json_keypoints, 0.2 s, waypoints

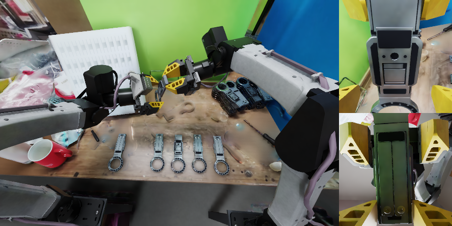R 359 12 267, -28 94 -18, -91 -32 -26, 32. L 366 51 200, 41 -88 -24, -90 -34 -28, 74. Camera 38 -25 587, 54 6 -84, 8 -100 -2
{"right": {"points": [392.5, -101.4, 289.3, 382.4, 20.0, 273.8, 335.0, 3.2, 260.5]}, "left": {"points": [317.5, 156.5, 228.8, 324.0, 35.0, 186.5, 408.3, 66.5, 213.0]}}

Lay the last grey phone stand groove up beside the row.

{"right": {"points": [392.5, -101.4, 289.3, 367.8, 14.8, 269.7, 349.6, 8.3, 264.6]}, "left": {"points": [319.9, 154.5, 228.4, 327.0, 32.7, 186.7, 411.4, 65.0, 212.9]}}
